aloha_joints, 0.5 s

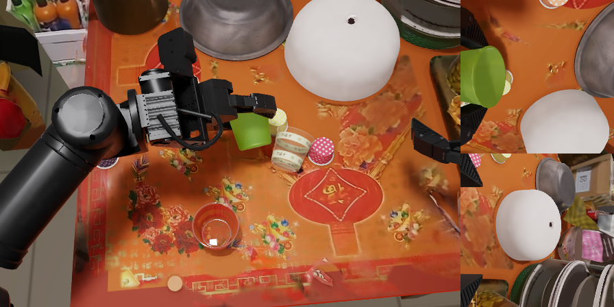R joints 4 -14 -22 -139 11 73 49, 482 -344 149, 78 22 -58, 27 -96 0, 108. L joints -51 26 -51 -83 124 42 54, 531 -45 85, 27 -51 -82, -6 -86 51, 75. Camera 152 23 782, 41 -4 -91, -9 -100 0
[-0.889, 0.445, -0.894, -1.449, 2.168, 0.739, 0.940, 0.69, 0.077, -0.251, -0.378, -2.419, 0.186, 1.278, 0.856, 1.00]

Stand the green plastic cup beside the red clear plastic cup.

[-0.590, 0.691, -0.890, -2.005, 1.512, 0.608, 0.426, 0.57, 0.077, -0.251, -0.378, -2.419, 0.186, 1.278, 0.856, 1.00]
